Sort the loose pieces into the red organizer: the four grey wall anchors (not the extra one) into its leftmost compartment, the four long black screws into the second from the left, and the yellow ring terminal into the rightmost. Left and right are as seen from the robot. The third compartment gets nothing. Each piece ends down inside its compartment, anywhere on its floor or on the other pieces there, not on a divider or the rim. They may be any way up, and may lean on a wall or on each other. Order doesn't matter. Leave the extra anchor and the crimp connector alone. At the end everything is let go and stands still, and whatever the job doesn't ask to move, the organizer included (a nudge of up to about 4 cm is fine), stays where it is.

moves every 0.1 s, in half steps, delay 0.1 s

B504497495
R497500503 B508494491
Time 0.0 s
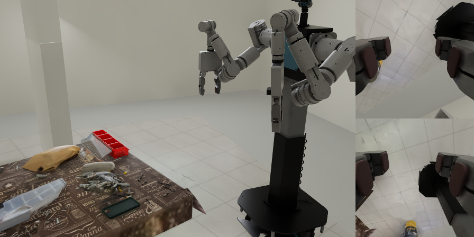C520 R554670834501600499595499530101e585624801 L607644617509600503537494593102e640601601 E500541

R497500503 B512491488
B515489486
B516488484
B516488484
B516488483
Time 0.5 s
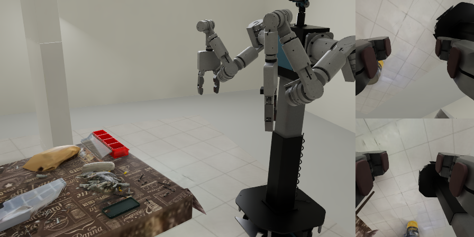C520 R552670838501600499596499528101e582624804 L600644620509600503539494592102e633601603 E500541

B516488483
B516488483
B517488483
B517488483
B517488483
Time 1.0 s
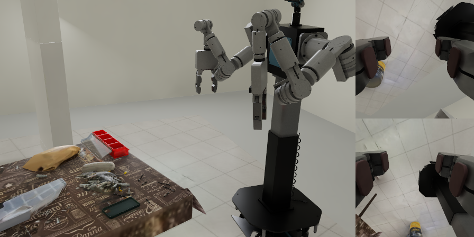C520 R549670845501600499597500524101e578624809 L589644624510600502543494590102e621601607 E500541

B517488483
B516488483
B516488483
B516488483
B516488483
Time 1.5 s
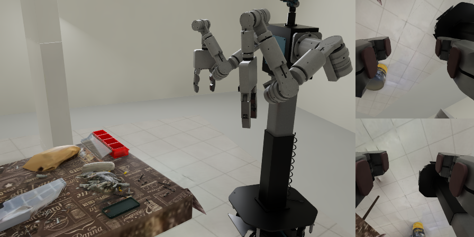C520 R547670850501600499598500521101e574624814 L579644629510600502546494589102e611601610 E500541

B517488483
B517487483
B517487483
B517487483
B517488483
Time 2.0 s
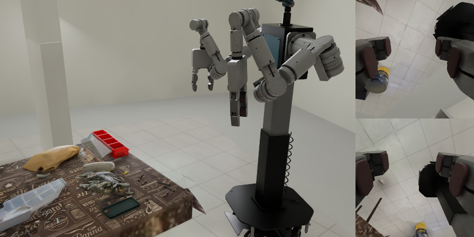C520 R544670858501600499599500517101e570624820 L568644635510600502549494587102e599601615 E500541

B516488483
B516488483
B516488483
B517488483
B517488483
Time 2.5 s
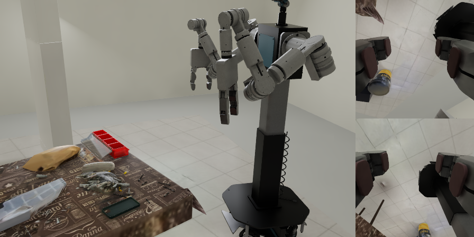C520 R542670864501600498599500514101e566624826 L558644641510600501552494585102e588601620 E500541

B517488483
B517488483
B517488483
B516488483
B516488483
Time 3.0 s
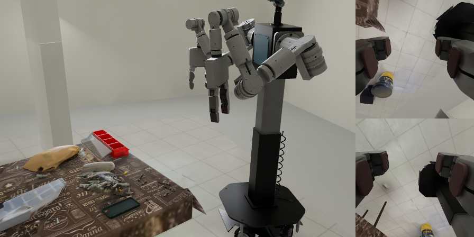C520 R539670871501600498600500510101e563624832 L547644647510600501555494583102e576601625 E500541

B516488483
B517488483
B517488483
B517488483
B517488483
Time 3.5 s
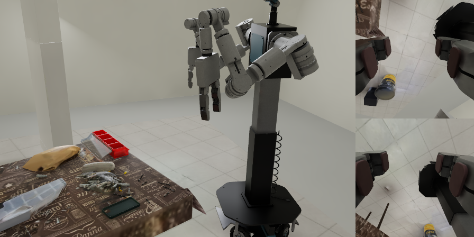C520 R538670878501600498600500506101e559624838 L537644654510600501558494581102e566601631 E500541

B517488483
B516488483
B516488483
B516488483
B517489483
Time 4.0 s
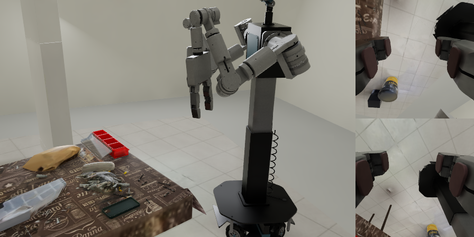C520 R536670885501600498600500503101e556624844 L528644661510600500561494579102e555601637 E500541

B517489483
B517489483
B517488483
B517488483
B517488483
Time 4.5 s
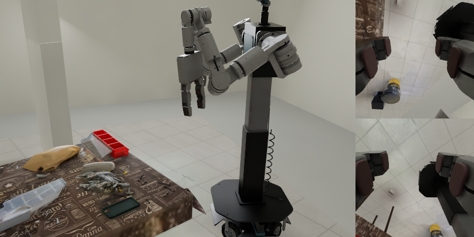C520 R535670891500600498600500499101e553624850 L518644668510600500564494577102e545601643 E500541

B517488483
B516488483
B516488483
B516488483
B517488483
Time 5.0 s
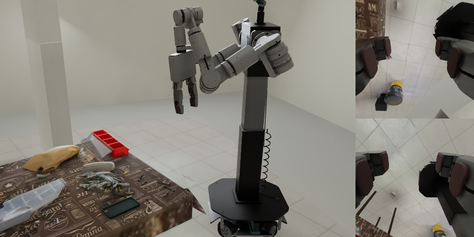C520 R533670898500600498600500496101e551624856 L509644676510600500567494574102e535601650 E500541

B517488483
B517489483
B517489483
B517489483
B517488483
